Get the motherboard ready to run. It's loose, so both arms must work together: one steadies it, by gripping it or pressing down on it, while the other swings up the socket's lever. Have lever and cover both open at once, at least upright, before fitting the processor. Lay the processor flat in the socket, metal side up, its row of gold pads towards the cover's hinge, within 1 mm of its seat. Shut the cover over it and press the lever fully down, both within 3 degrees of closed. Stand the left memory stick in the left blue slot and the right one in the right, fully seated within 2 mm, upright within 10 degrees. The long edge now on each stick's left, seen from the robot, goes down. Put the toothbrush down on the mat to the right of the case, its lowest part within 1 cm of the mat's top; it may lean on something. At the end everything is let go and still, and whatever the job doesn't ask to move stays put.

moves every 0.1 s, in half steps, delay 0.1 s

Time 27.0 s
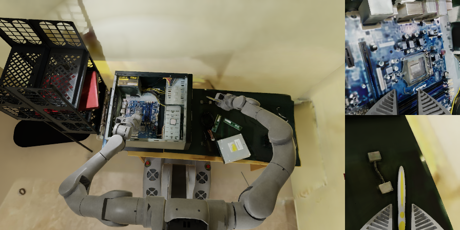C570 R582835403479587545539466585025e619713296 L455834370515584553521445581029e397736259

R479410473496514504500 L494510504
R462412460496520506500 L498506502e499490514
R454414452496526508500e529464475 Le497484514
R446414448494526508496e525476477 L494494506
R453426440492528508500 L498496504
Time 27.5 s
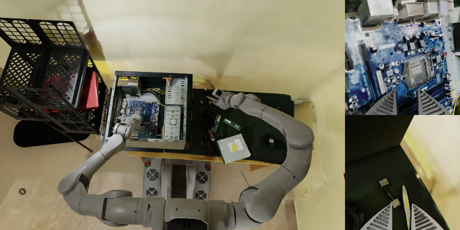C570 R572813394481587545555472579024e625700292 L455835371514584553521445581029e396735261

R451424440494526508495
R449420442496526508500
R447420446496526508500 Le499488512
R445424446494524506500 Le497486512
R438434455496524506500 L494494508
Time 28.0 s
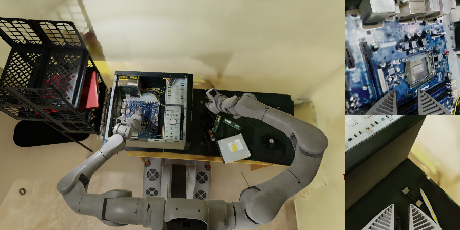C570 R558794379484588544576482563019e627695290 L455835371515584553521445581029e396734262

R428444461498524508500e481496521
R413462472498524510495e468502534
R405488472494524508495
R391496483494524508494
R385502489496526508500 Le498488510
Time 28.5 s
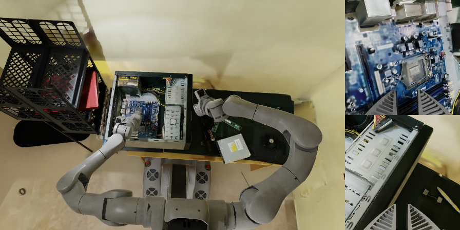C570 R537783371488589544590491543013e619692298 L455835371514584553521445581028e396733263

R385508489496526508500 Le498488510
R383508487496524510500e408490550 L496492506
R383508487496526510500e398468545
R388502493500526508500
R388500495500526506500
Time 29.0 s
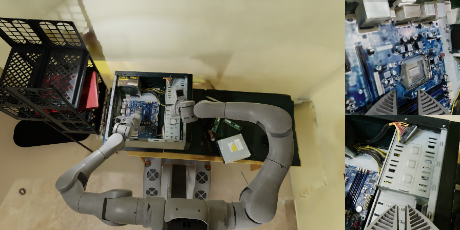C570 R508785369490590543598501519010e597690310 L455834371514584553521445581028e396731264

R389508491498526506500e377478522
R402520497500524506495
R410532498500522508495
R430562497498514504496
R442578501
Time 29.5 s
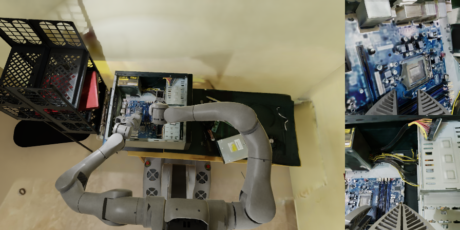C570 R484789369494589545600509497000e571692314 L455835371514584553521445581028e395731264

R460600506
R470610507498498496500
R478616505498498496505
R476616503e459600474
R486602499e471592473
